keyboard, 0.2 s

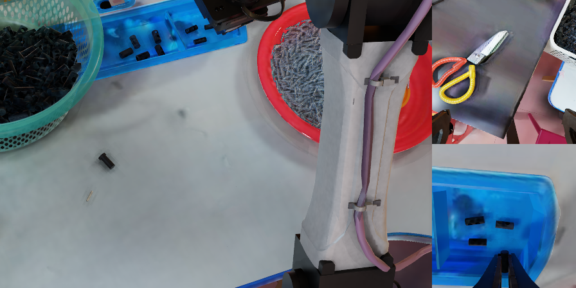R 124 752 672, -6 98 18, 87 -3 49, 5. L -329 453 60, -35 88 32, 66 -1 75, 90. Camera 765, 13 83 54, 99 -15 0

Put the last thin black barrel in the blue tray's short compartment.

R> a1 f3 x4
